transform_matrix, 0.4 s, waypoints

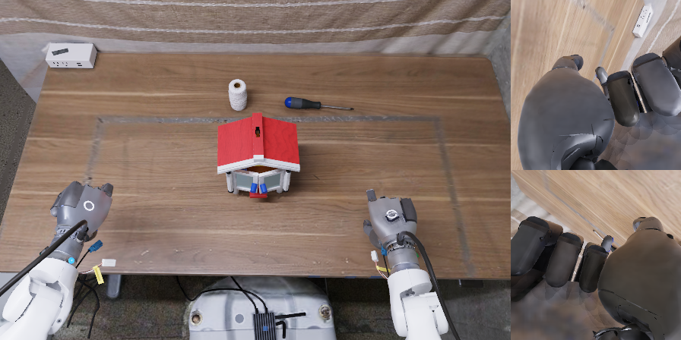R 410 -250 154, 38 -6 -92, -89 26 -38, 37, tips -37 -142 234, -34 -184 234, -14 -149 134, 6 -152 126, 27 -156 120. L 421 371 209, 42 39 -82, 91 -16 39, 24, tips -40 150 231, -40 180 230, -9 137 133, 10 139 129, 36 142 126. Camera 108 25 1037, 43 -1 -90, -1 -100 0
right matrix: -0.265 -0.886 0.379 0.410 -0.963 0.262 -0.061 -0.250 -0.045 -0.382 -0.923 0.154; gripper: 0.037; thumb: -0.037 -0.142 0.234; index: -0.034 -0.184 0.234; middle: -0.014 -0.149 0.134; ring: 0.006 -0.152 0.126; little: 0.027 -0.156 0.120
left matrix: -0.017 0.909 0.417 0.421 0.909 -0.160 0.386 0.371 0.417 0.385 -0.823 0.209; gripper: 0.024; thumb: -0.040 0.150 0.231; index: -0.040 0.180 0.230; middle: -0.009 0.137 0.133; ring: 0.010 0.139 0.129; little: 0.036 0.142 0.126

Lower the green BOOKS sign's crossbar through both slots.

right matrix: -0.615 -0.730 0.297 0.377 -0.753 0.656 0.051 -0.313 -0.232 -0.193 -0.953 0.102; gripper: 0.039; index: -0.033 -0.184 0.234
left matrix: -0.018 0.909 0.417 0.421 0.908 -0.159 0.387 0.372 0.418 0.386 -0.823 0.209; gripper: 0.027; index: -0.040 0.179 0.230; middle: -0.009 0.137 0.132; little: 0.036 0.142 0.125
